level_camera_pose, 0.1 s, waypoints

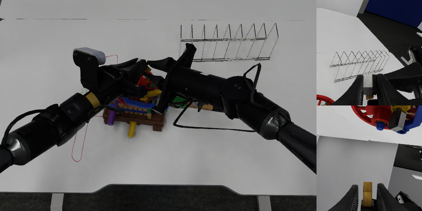R -20 600 362, -73 44 52, -47 24 -85, 21. L -48 574 362, 65 22 73, 74 -43 -52, 15. Camera 853, -1 91 42, 100 1 0
R495650340427544552453524415021 L488644340565522573574457448015

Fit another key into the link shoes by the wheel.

R503646336426543552454523414023 L488644340565523572573457447000
